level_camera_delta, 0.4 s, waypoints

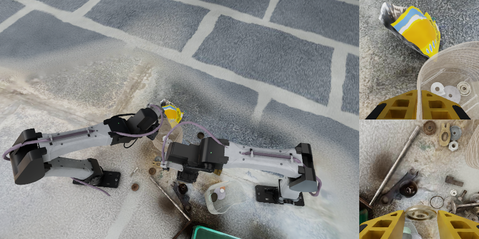R 23 720 163, -28 96 0, 18 5 98, 32. L -93 756 378, 36 76 55, 84 0 -55, 3. Camera 888, 1 88 47, 100 -2 0

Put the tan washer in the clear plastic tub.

R492457615518521543496 L498507498498501502497
